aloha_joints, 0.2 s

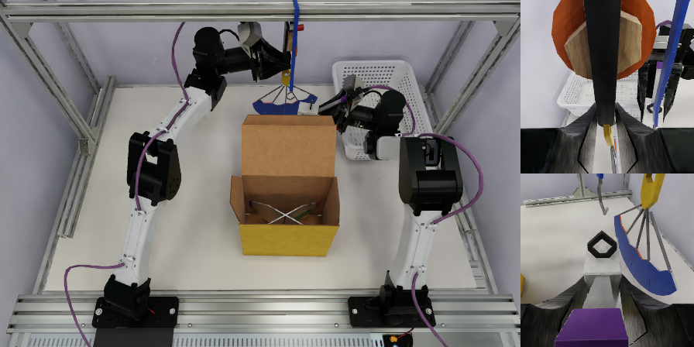R joints 1 122 70 62 -75 10, 470 -134 191, 24 97 5, 97 -24 -1, 34. L joints -21 141 131 26 62 -7, 540 -59 319, 12 -99 12, -98 -13 -12, 18. Camera -167 1 954, 51 1 -86, 0 -100 -1
[-0.367, 2.458, 2.292, 0.450, 1.080, -0.119, 0.21, 0.011, 2.121, 1.214, 1.084, -1.312, 0.178, 0.40]

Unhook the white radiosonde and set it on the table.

[-0.366, 2.464, 2.288, 0.467, 1.084, -0.121, 0.00, 0.083, 2.174, 1.133, 1.305, -1.243, 0.254, 0.00]
